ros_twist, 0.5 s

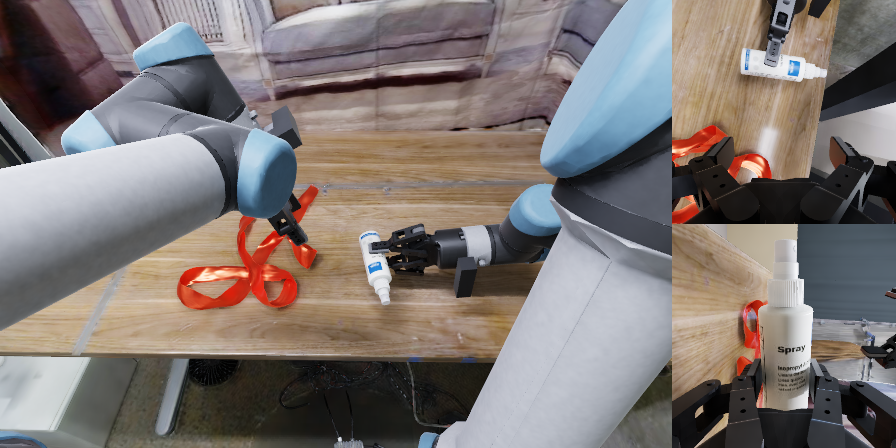R 445 -61 111, 0 99 -14, -1 14 99, 39. L 420 80 234, -10 -42 -90, -96 -20 20, 85. Camera 37 10 654, 67 1 -74, 1 -100 -1

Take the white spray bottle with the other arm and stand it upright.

right_twist: {linear: {x: 0.000, y: 0.000, z: 0.000}, angular: {x: 0.00, y: 0.00, z: 0.00}}
right_gripper: {position: 0.000}
left_twist: {linear: {x: 0.051, y: -0.144, z: -0.065}, angular: {x: -0.61, y: -0.32, z: -0.63}}
left_gripper: {position: 0.085}
